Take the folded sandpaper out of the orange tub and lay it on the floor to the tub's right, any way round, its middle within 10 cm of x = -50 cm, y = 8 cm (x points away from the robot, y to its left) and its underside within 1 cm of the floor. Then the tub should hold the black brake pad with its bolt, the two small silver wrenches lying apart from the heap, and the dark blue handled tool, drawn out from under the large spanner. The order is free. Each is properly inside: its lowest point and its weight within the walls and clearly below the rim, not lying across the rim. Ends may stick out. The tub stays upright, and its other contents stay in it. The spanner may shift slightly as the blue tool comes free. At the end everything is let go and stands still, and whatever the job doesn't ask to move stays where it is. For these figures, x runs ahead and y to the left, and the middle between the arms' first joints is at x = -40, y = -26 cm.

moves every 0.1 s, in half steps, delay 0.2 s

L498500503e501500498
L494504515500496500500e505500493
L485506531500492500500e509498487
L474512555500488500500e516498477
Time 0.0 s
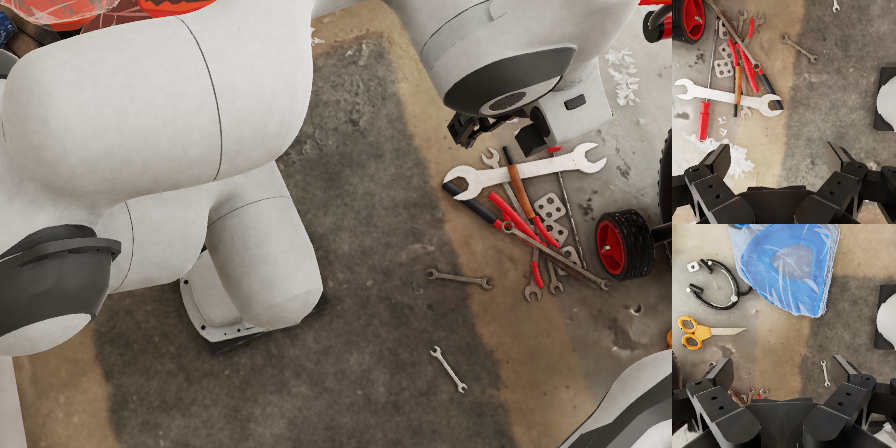C576 R591689231499600498408499460085e483605185 L550689328500600501409501459084e441605279

L460518577500482500500e523498470
L445526596500480500500e531496463
L431534608497476500500e540494460
L414540616497474500500e549494458
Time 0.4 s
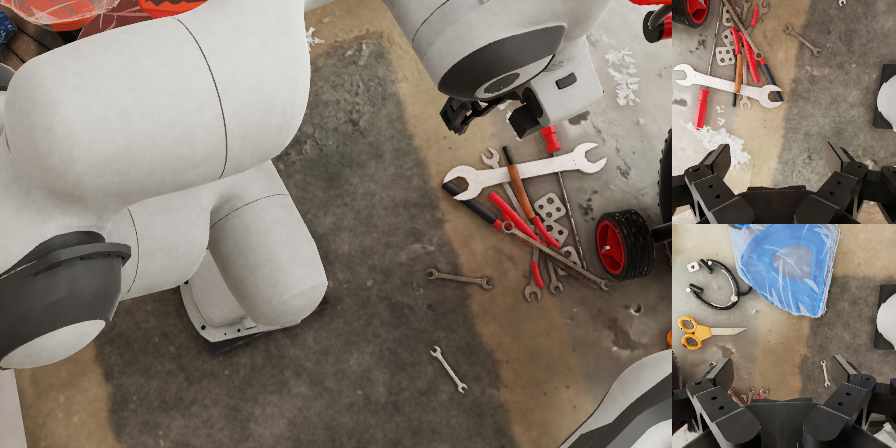C576 R591689231499600498408499460085e483605185 L546689336500600501412501452084e443605276

L398544621497470500500e558492460
L383548621497466500500e566490461
L367550617497464500500e575490467
L351552608497462500500e580488473
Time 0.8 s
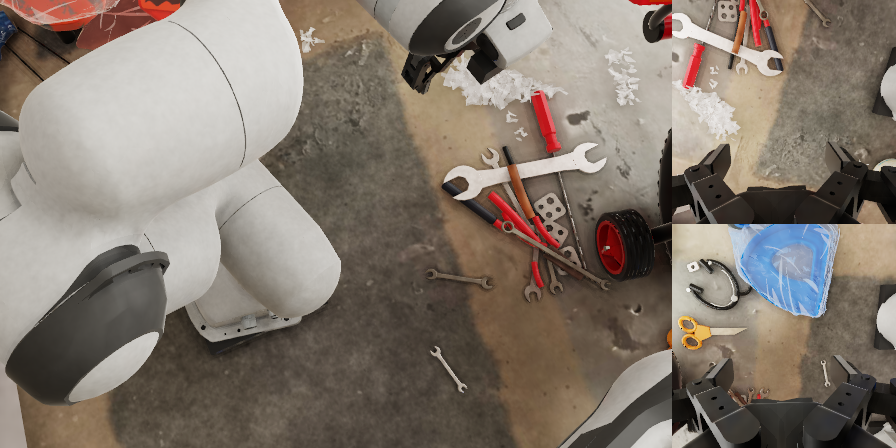C576 R591689231499600498408499460085e483605185 L529693356501600501423501436084e451605268

L336554598496462499500e584488481
L324554584496460499500e587488488
L314556567496458499500e587488498
L307556548497458498500e589488506
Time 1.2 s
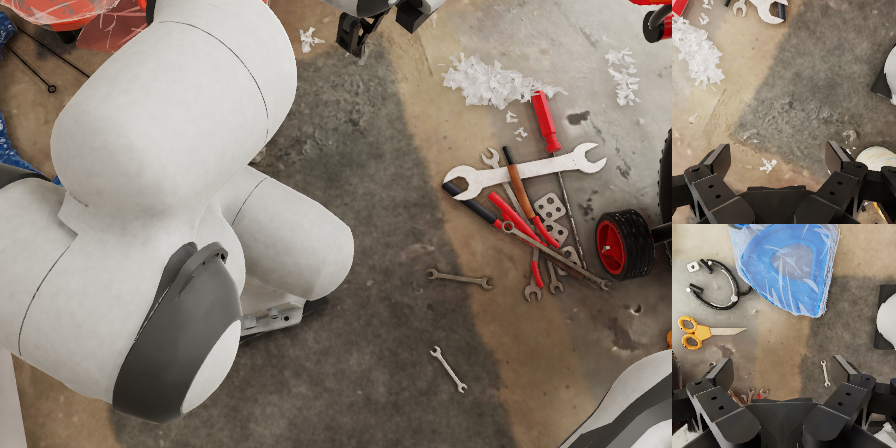C576 R591689231499600498408499460085e483605185 L507698370500600501436501423084e460604263

L304556529497458498500e586488514
L305554507495458497500e583488521
L310552489496458495500e577488530
L319552473498460496500e571488535
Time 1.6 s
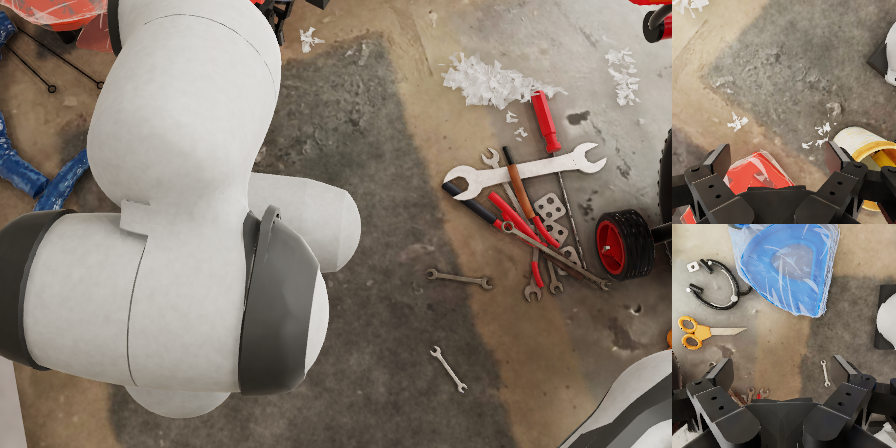C576 R591689231499600498408499460085e483605185 L477704376500600500455500411084e473603262

L329550458498462496500e564490540
L343550446499462494500e557490545
L357548436499464494500e548490546
L373544430499468494500e541490546
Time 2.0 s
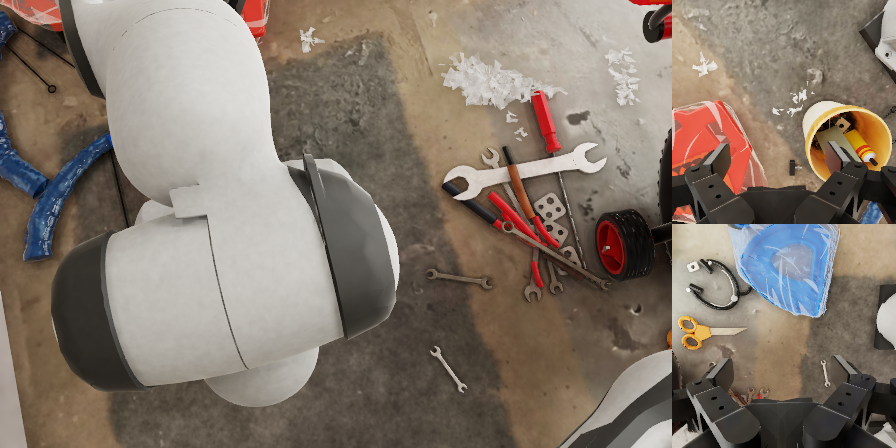C576 R591689231499600498408499460085e483605185 L449710371501600499475500403084e484603266

L390542427499470494500e534490546
L407538430501474496500e526492543
L424536437501478496500e518492540
L442532447501482496500e512492535
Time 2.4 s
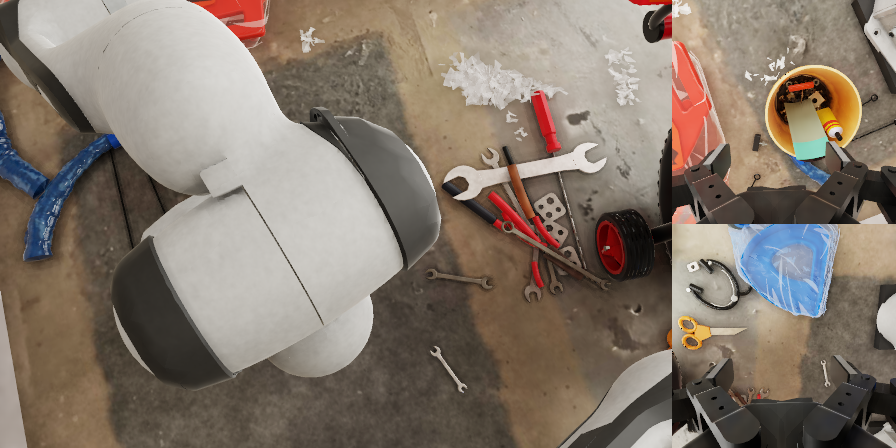C576 R591689231499600498408499460085e483605185 L430714360501600499492499400084e491602270

L458528458501486496500e505492531
L474524472501490496500e500494524
L486520485501496496500e496494519
L495518494
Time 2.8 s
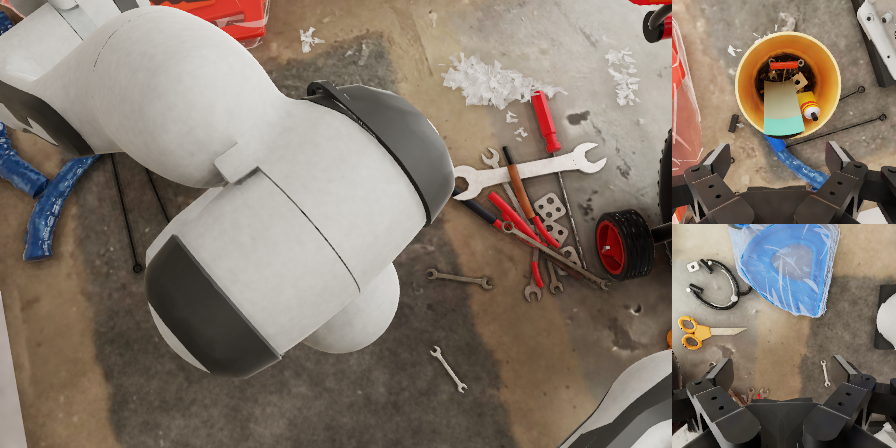C576 R591689231499600498408499460085e483605185 L422716352502600499501499400084e494602273

L500518497
L498516499
L498516499
L500516497
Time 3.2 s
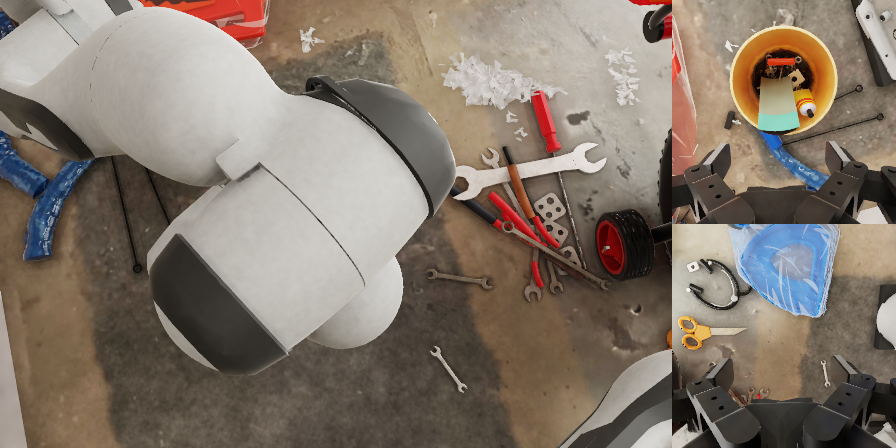C576 R591689231499600498408499460085e483605185 L421716352502600500502500400084e494602274

L498512496
L498506499
hold
hold
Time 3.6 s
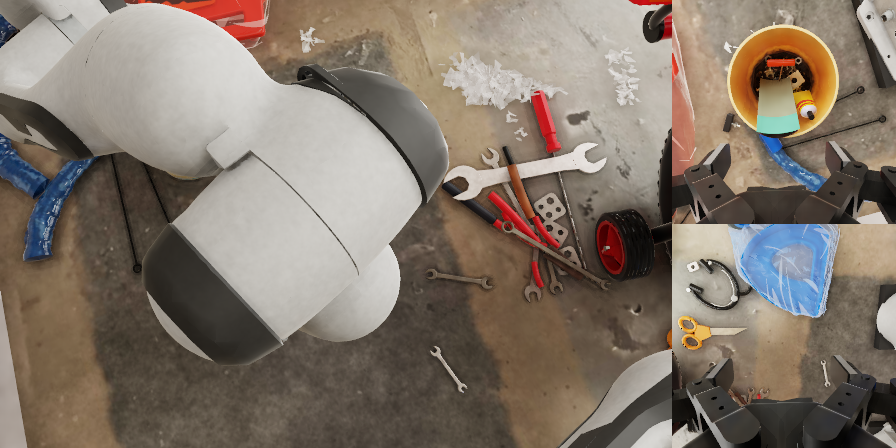C576 R591689231499600498408499460085e483605185 L421719351504600500501499400084e493601276

L502496501
L502496501
L502496501
L502496501
L502496501
L502496501
L500496500
L500514503502498501479
L502528504502498501479
L504540505500498500480
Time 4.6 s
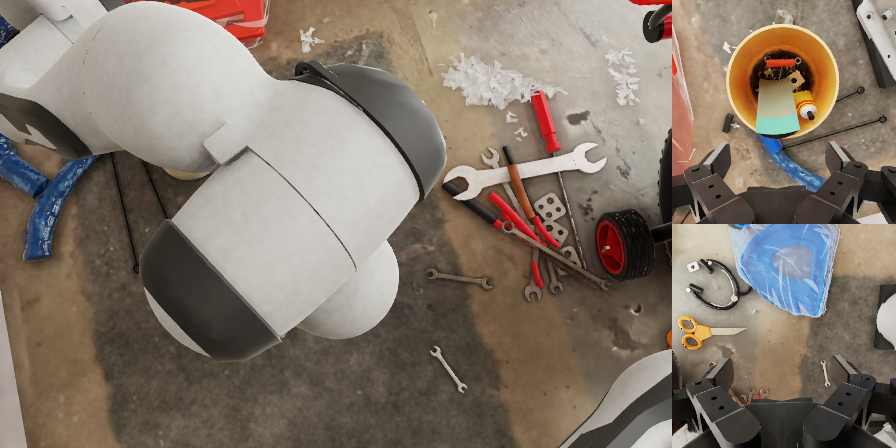C576 R591689231499600498408499460085e483605185 L421719352504600500501500400084e492601276

L506540502498500499494
L504542501
L503538502
L503536502
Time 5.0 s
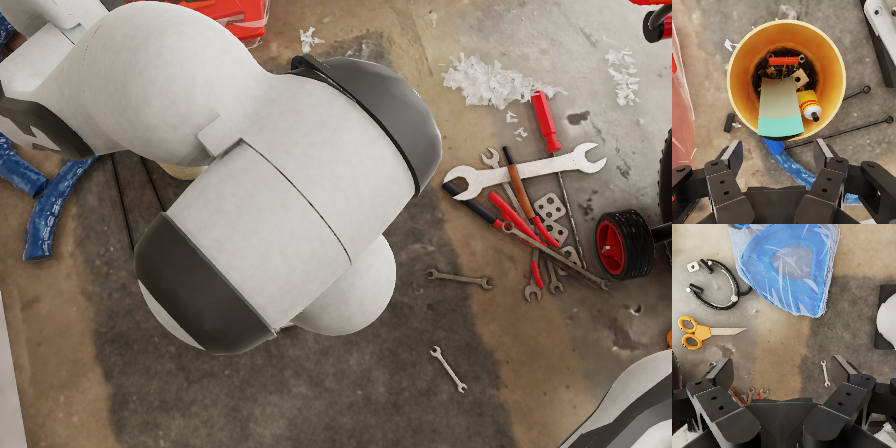C576 R591689231499600498408499460085e483605185 L421722352503600501502501400064e491600278

L505534503
L506534502
L506532502
L506528502
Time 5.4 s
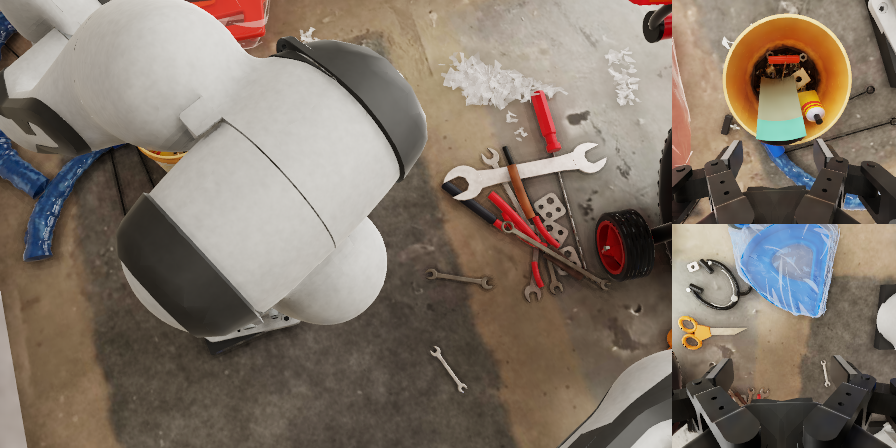C576 R591689231499600498408499460085e483605185 L421725352503600501502501400064e489599280

L506524502
L506522502
L506520502
L506516502
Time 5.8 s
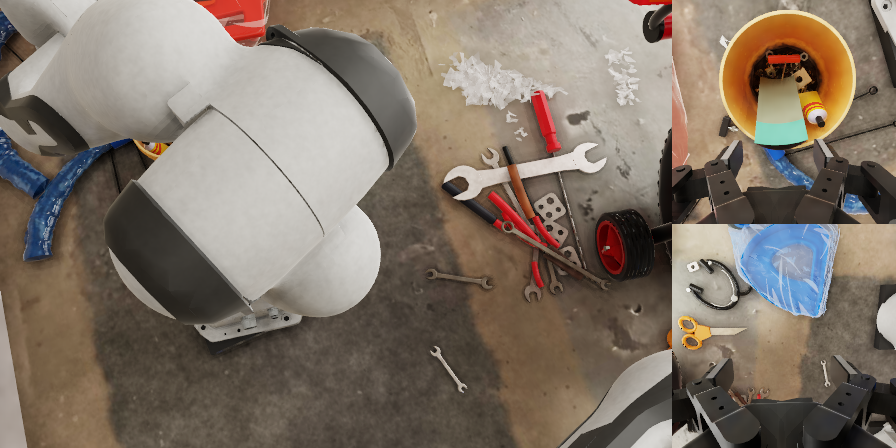C576 R591689231499600498408499460085e483605185 L421728352503600500502500400064e487598282

L506514502
L506514502
L506514502
L506512502
L504510501
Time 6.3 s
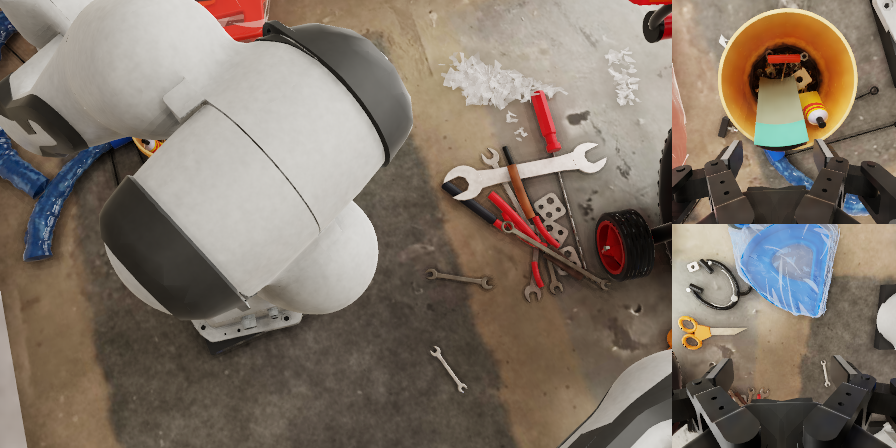C576 R591689231499600498408499460085e483605185 L421729352503600500502500400064e486598283

L502504501
hold
hold
hold
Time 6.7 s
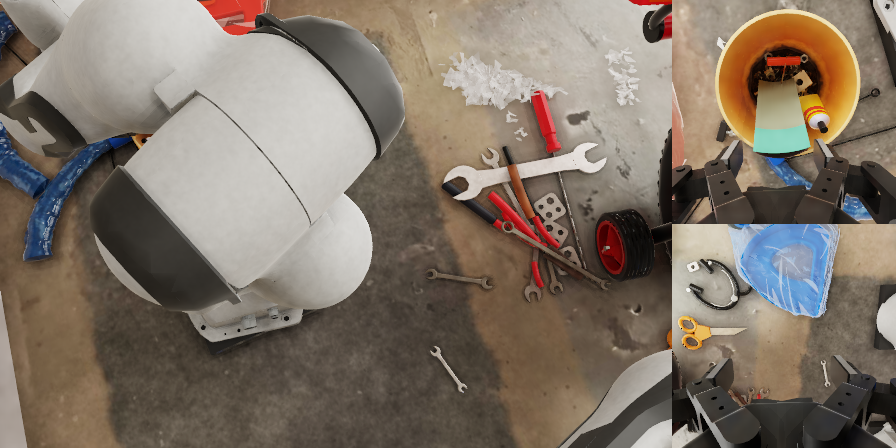C576 R591689231499600498408499460085e483605185 L422730352504600500501500400064e485598284

hold
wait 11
L501498498500500500460
L501498498500500500460
L501500498500500500460
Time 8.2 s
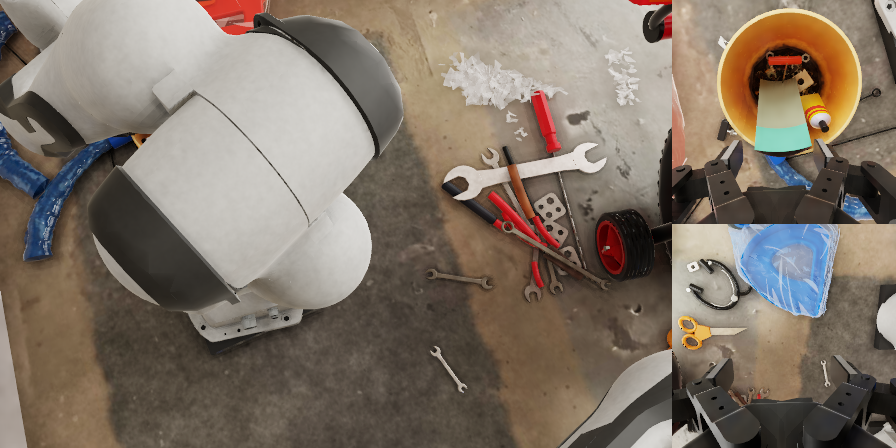C576 R591689231499600498408499460085e483605185 L421730353503600500502500400056e485598284

L501500498500500500460
L501500498500500500460
L501500498500500500462
L501500498500500500463
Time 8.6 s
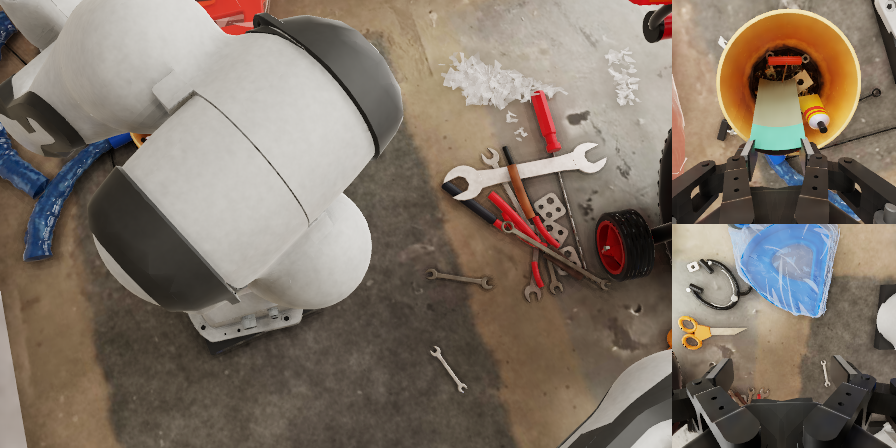C576 R591689231499600498408499460085e483605185 L421730353503600500502500400037e485598284

L501500498500500500463
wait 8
L494480498
L484462498
L474442499
L464426499
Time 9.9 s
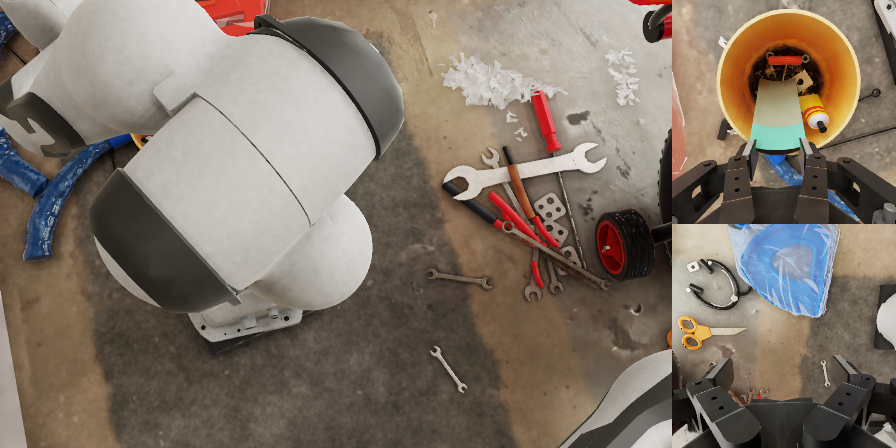C576 R591689231499600498408499460085e483605185 L421729352504600500502500400036e486598282

L462408498
L462396495
L466376486496510499490
L470360477493516500490
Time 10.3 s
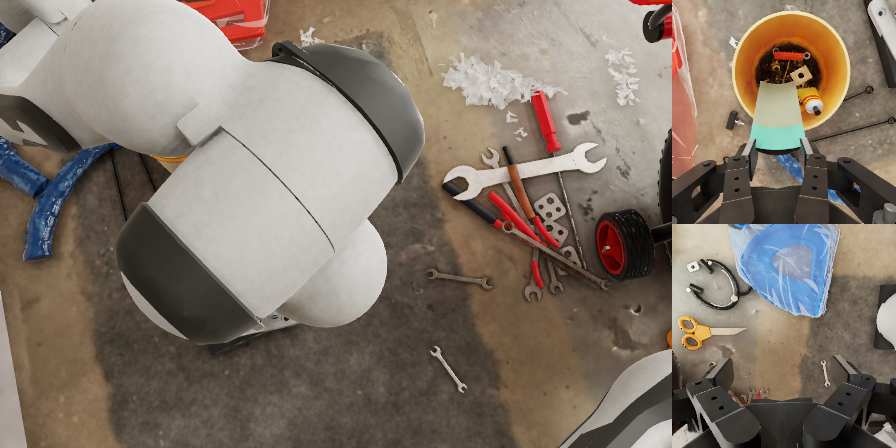C576 R591689231499600498408499460085e483605185 L418715353505600501504501400036e491600276

L465386453487534491490
L458418434482550485490
L453460421478562475490
L450488418476566468490
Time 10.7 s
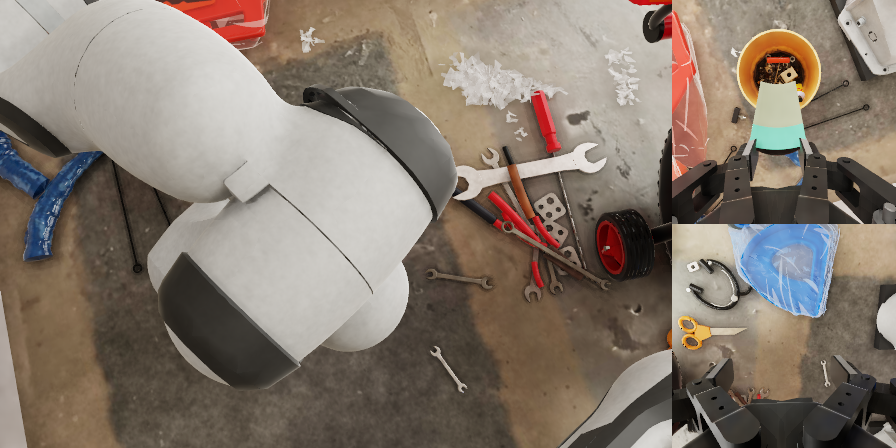C576 R591689231499600498408499460085e483605185 L417698349509600497491498400036e494602272

L448504422476568464490
L444510427476568461490
L443510431479566461490
L443508435480564459490
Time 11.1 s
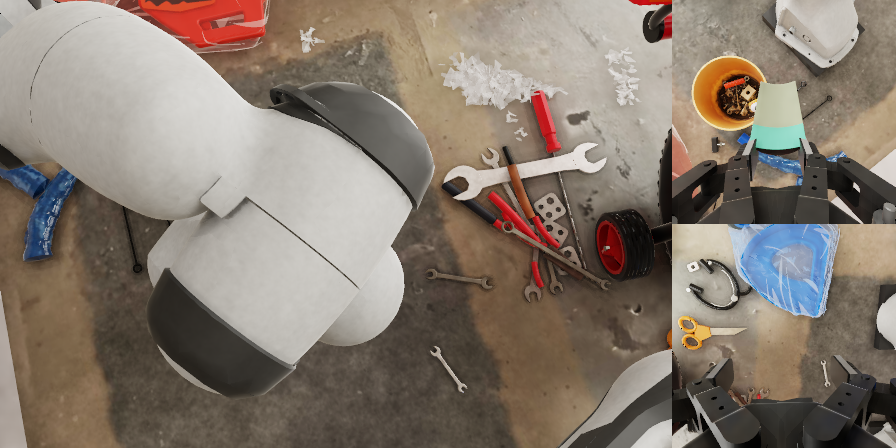C576 R591689231499600498408499460085e483605185 L413696335522596484458494409036e490601273

L449506444483554461490
L452506454485546465490
L459506471489532478490
L466504486489520488490
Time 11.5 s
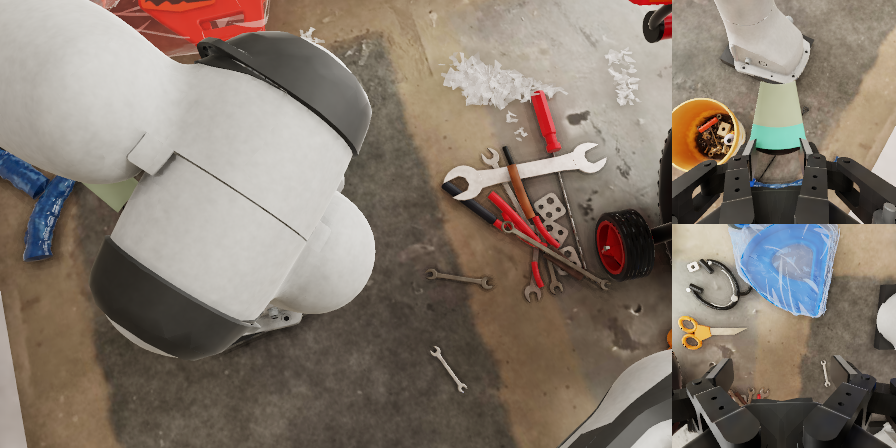C576 R591689231499600498408499460085e483605185 L409696325533590471434500425037e482598279

L472504495492512494490
L477502498492510497490
L478502497494508498490
L478502497494508498490
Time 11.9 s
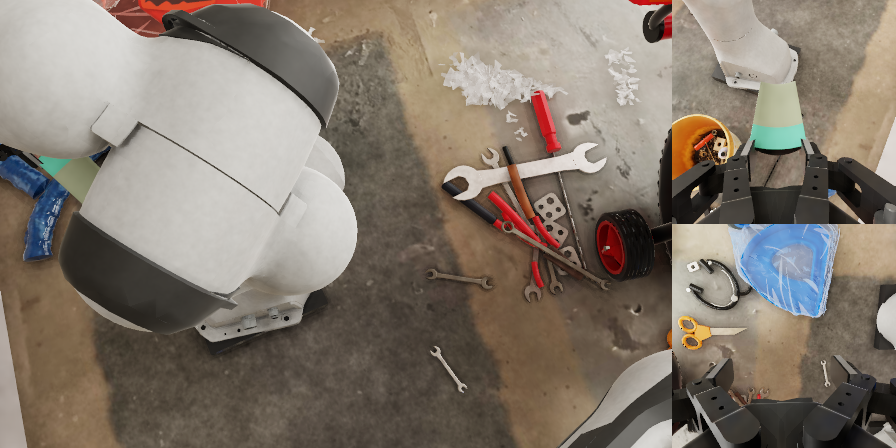C576 R591689231499600498408499460085e483605185 L408696324536588468430502429038e478597283

L480502498494506498490
L486504500
L490504500
L497502500
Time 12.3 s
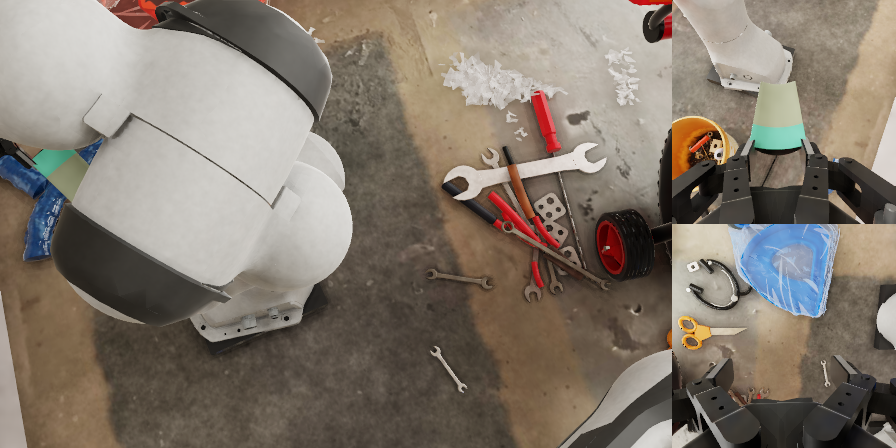C576 R591689231499600498408499460085e483605185 L405696323535587465428501431038e476597284

hold
L503496500
L503496500
L503496500
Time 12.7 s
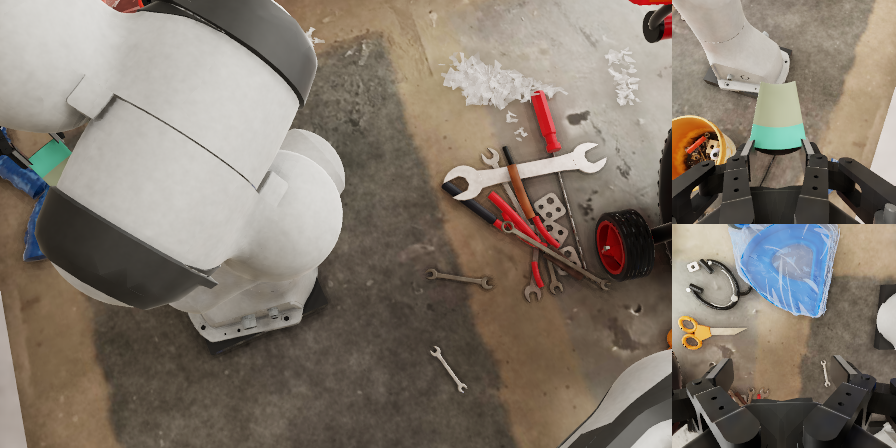C576 R591689231499600498408499460085e483605185 L404697323536586464428501431038e474597286

L504498501
L506498499
L506498499
L506498499
L504498498
L504498498
L504500498
L504502498
L504504498
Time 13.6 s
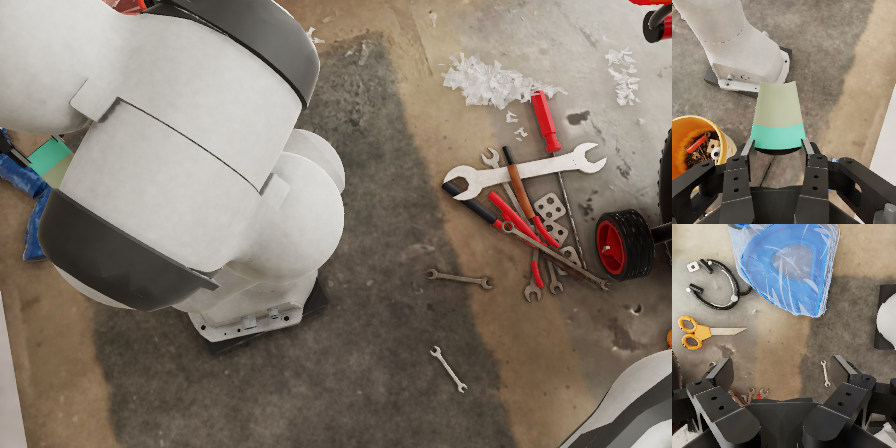C576 R591689231499600498408499460085e483605185 L404696323535587464427501431038e475597286

L503514502501500498490e494500505
L501534516500500493490e473498525
L499568533498502486490e442498555
L499608553496502478490e407500594
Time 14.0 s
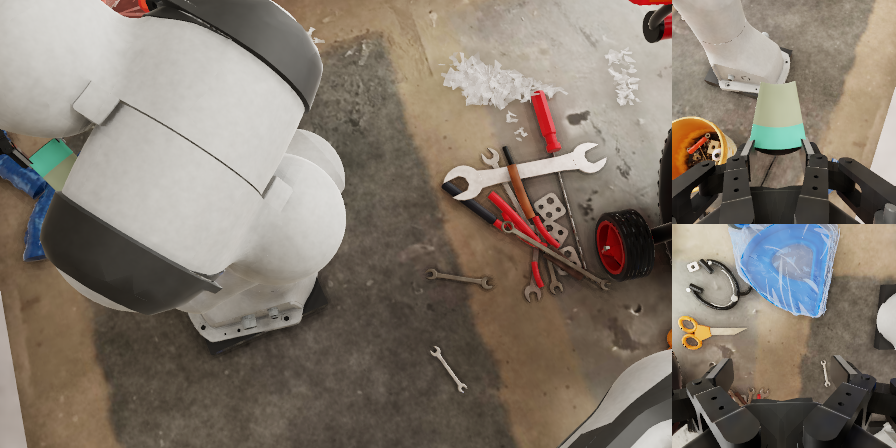C576 R591689231499600498408499460085e483605185 L405697323536586464427501431038e474597287

L499652568492500473490e376510638
L499686568486498468490e356526680
L500708556480498469490e352550707
L500716539475496473490e359574721
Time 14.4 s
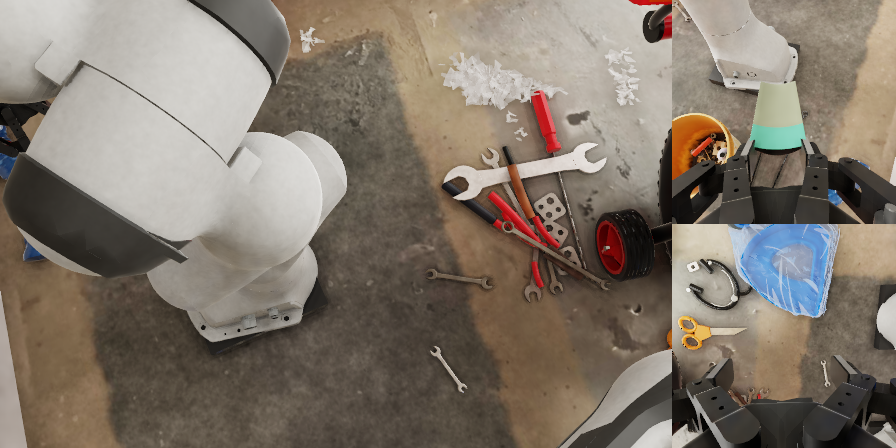C576 R591689231499600498408499460085e483605185 L408712329542582461426506433038e465598297

L493708520472496480490e382596723
L486688500469498488490e411610714
L479664488472498495490e437614688
L474632482476498500490e459606652
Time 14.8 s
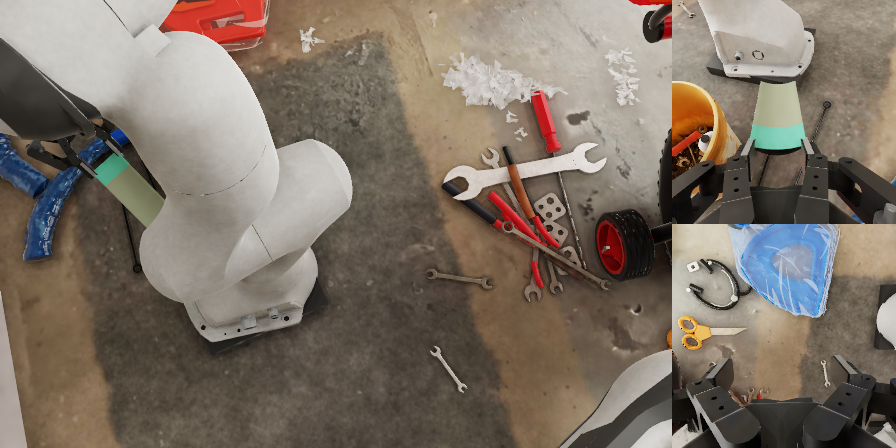C576 R591689231499600498408499460085e483605185 L412744331552570451427507432038e449607325

L472594488483498503490e475584609
L471556497490498503490e486556568
L474528506
L475514512
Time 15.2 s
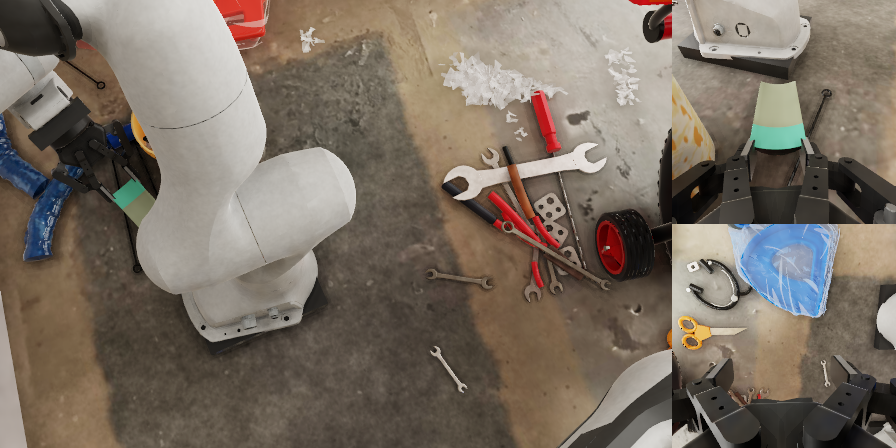C576 R591689231499600498408499460085e483605185 L412757328552565444426501432038e444616339

L479510512
L482510512
L485512511
L486512510
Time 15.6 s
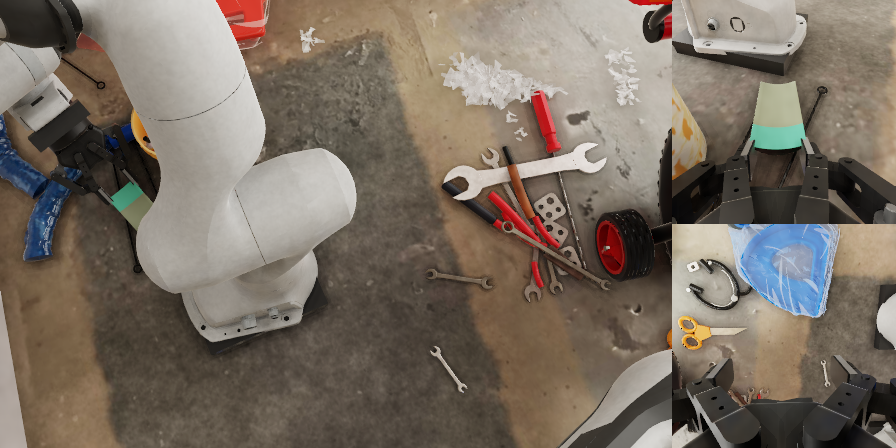C576 R591689231499600498408499460085e483605185 L410757328552565445427500432038e444618341

L488512506
L492512504
L494512501
L497508500
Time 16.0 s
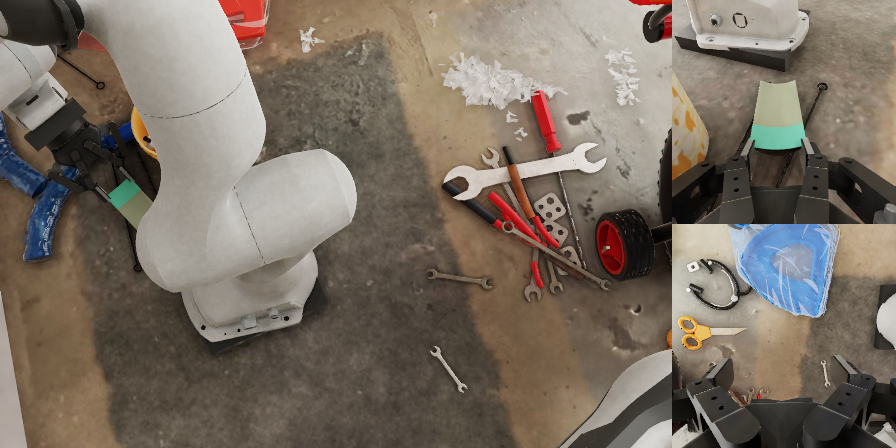C576 R591689231499600498408499460085e483605185 L409758329552565445428500431038e444619342

L498504499
hold
hold
hold
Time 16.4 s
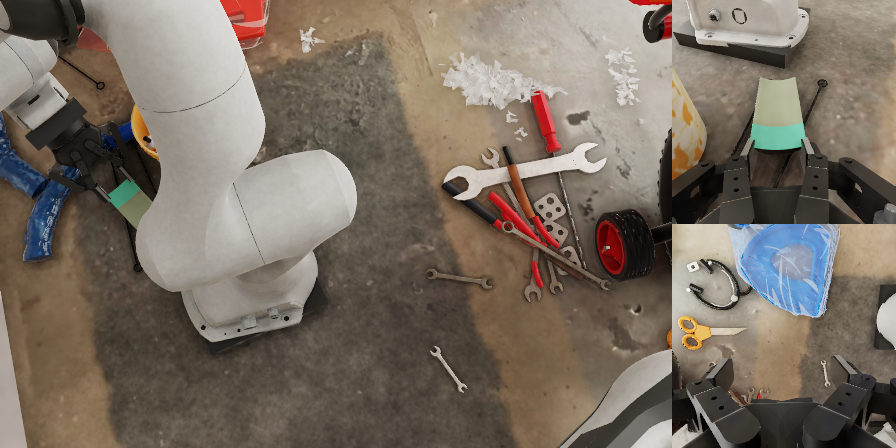C576 R591689231499600498408499460085e483605185 L409759330552565445428500431038e443620344

L500498497502500501515
L500496497502500501515
L496474502502500501515
L493452507501500498512
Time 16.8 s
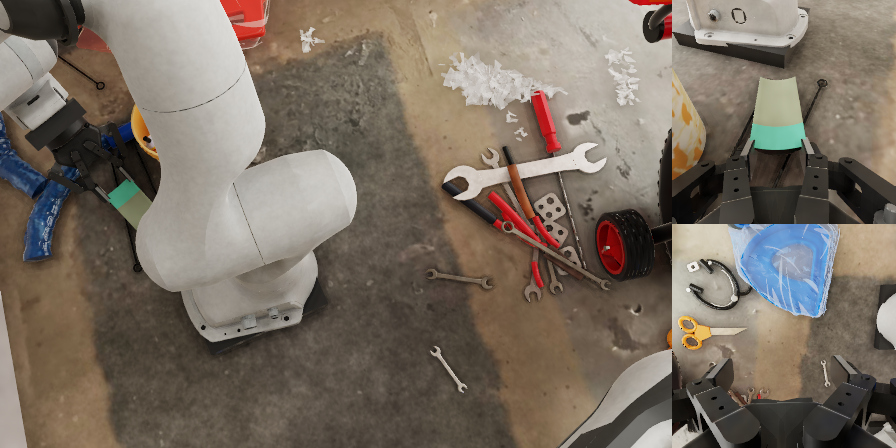C576 R591689231499600498408499460085e483605185 L409759330552565445428500431042e443620344

L490416515496490509500e515448440
L488386521489480519500e528432422
L489380522481464533500
L492384519476454544500
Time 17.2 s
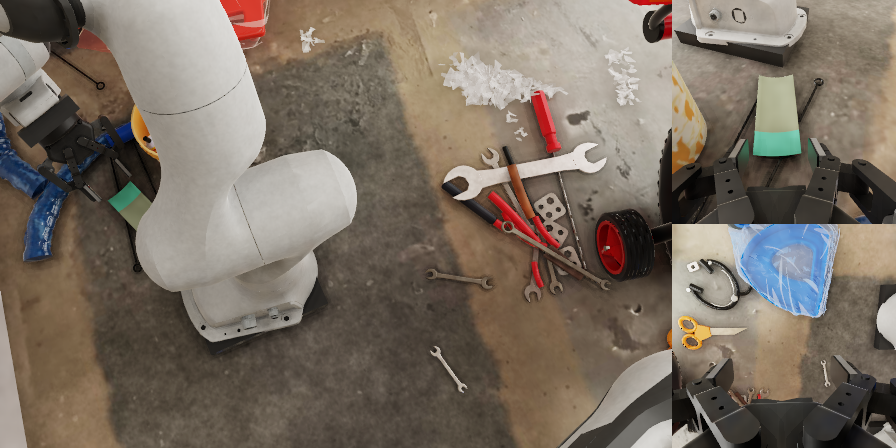C576 R591689231499600498408499460085e483605185 L406754332551567446430496429054e445617341

L498402510476448549500
L504420505473446549500
L512434501473442549500
L514442498471440548500
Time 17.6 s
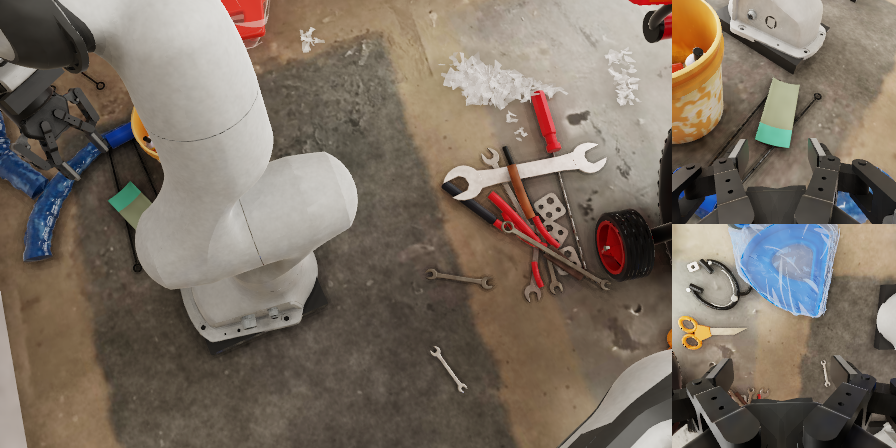C576 R591689231499600498408499460085e483605185 L401740336547574452454474415054e449610332

L514448500474440548500
L515452503477438547500
L517458507479438547500
L518462510479436547500
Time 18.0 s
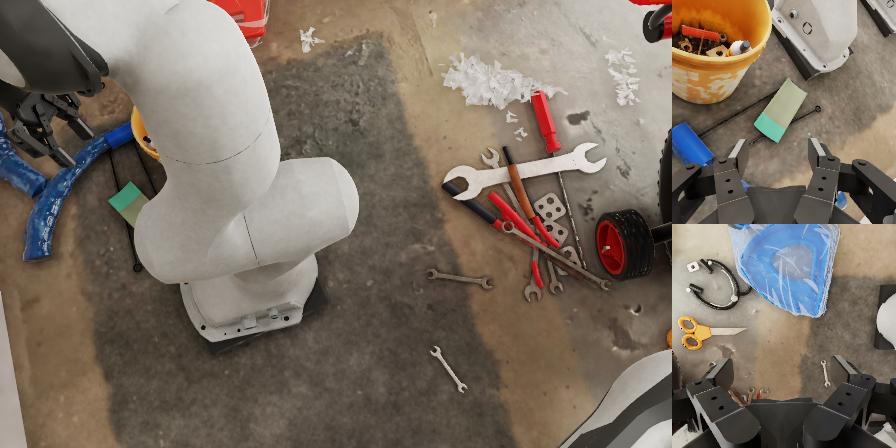C576 R591689231499600498408499460085e483605185 L400734339543579456491455411054e453605324

L521468512482436546500
L523472516483434545500
L525476517485432543500
L526478518486432541500
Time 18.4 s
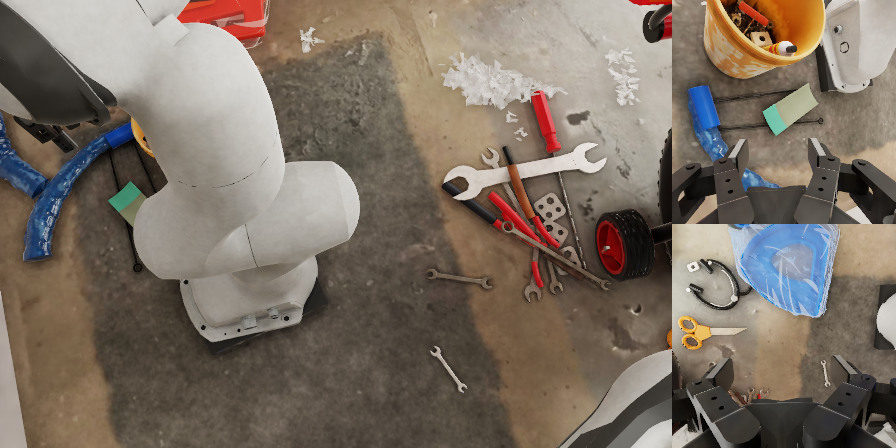C576 R591689231499600498408499460085e483605185 L399730343537585462532449420054e455602317

L525482520487430540500
L527484521487430540500
L527488524488430538500
L530490526489430536500
